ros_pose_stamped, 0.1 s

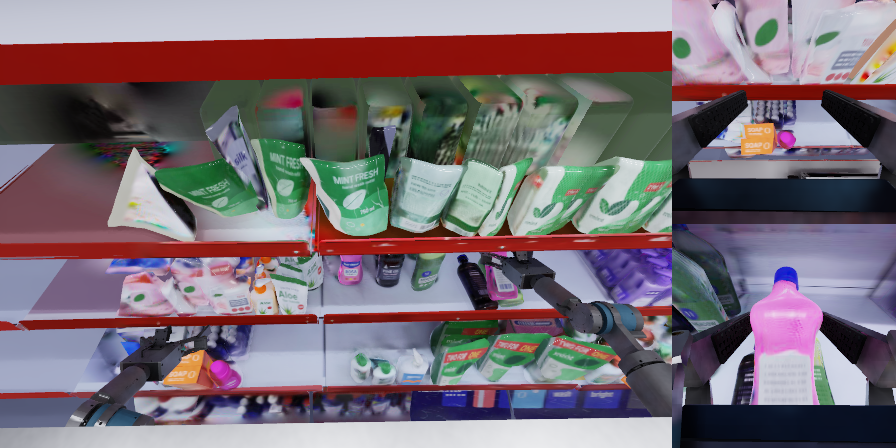R 678 -464 124, 91 5 -42, 6 -100 1, 80. L 456 386 67, 76 0 -65, 0 -100 0, 92. Base. Camera 49 -1 848, 71 0 -71, -1 -100 -1
right_pose: {position: {x: 0.6778, y: -0.4636, z: 0.1236}, orientation: {x: -0.842, y: -0.028, z: -0.538, w: 0.011}}
right_gripper: {position: 0.0801}
left_pose: {position: {x: 0.4555, y: 0.3862, z: 0.0673}, orientation: {x: 0.909, y: 0.000, z: 0.417, w: 0.001}}
left_gripper: {position: 0.0925}
base: {forward: 0.0000, left: 0.0000, turn_left: 0.000}

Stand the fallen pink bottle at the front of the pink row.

right_pose: {position: {x: 0.6715, y: -0.4657, z: 0.1347}, orientation: {x: -0.832, y: -0.023, z: -0.554, w: 0.009}}
right_gripper: {position: 0.0771}
left_pose: {position: {x: 0.4556, y: 0.3862, z: 0.0673}, orientation: {x: 0.909, y: 0.000, z: 0.418, w: 0.001}}
base: {forward: -0.0001, left: -0.0001, turn_left: 0.000}
